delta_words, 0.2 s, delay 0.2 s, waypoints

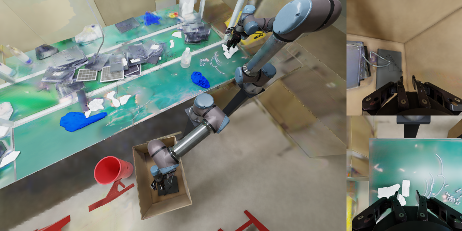R 524 854 1011, 0 100 0, -89 0 -46, 55. L -96 1467 -173, 21 82 -53, 12 -56 -82, 30. Camera 1728, 0 93 38, 100 0 0

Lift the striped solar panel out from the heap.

R right 0 tipaway 0 open 1 L left 56 up 140 away 60 tipaway 18 cw 14 tipleft 3 close 1
